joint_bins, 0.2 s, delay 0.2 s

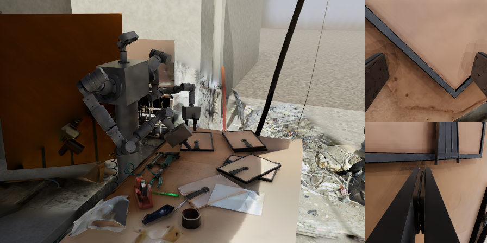R joints 131 -105 -132 -92 8 78 -37, 350 57 32, 51 34 -79, 77 22 59, 0. L joints 97 96 -76 -125 -26 97 -9, 256 348 38, 5 -25 -97, -42 -88 21, 77. Camera 939 -1676 875, -32 88 -34, 94 34 0

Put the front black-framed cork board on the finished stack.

128 126 128 131 127 126 128 1 127 130 131 129 130 128 126 252
